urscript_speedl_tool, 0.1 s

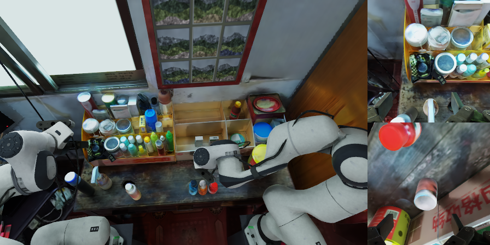R 185 1036 425, 36 88 30, -72 6 69, 88. L -477 792 406, -2 89 45, 100 -1 7, 88. Camera 1179, -1 83 55, 100 2 0

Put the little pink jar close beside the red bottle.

speedl(in_tool([-0.047, -0.015, 0.066, -0.07, 0.23, -0.06]), a=5) # right
rq_move(0) # right
speedl(in_tool([0.000, 0.000, 0.000, 0.00, 0.00, 0.00]), a=5) # left
rq_move(0) # left
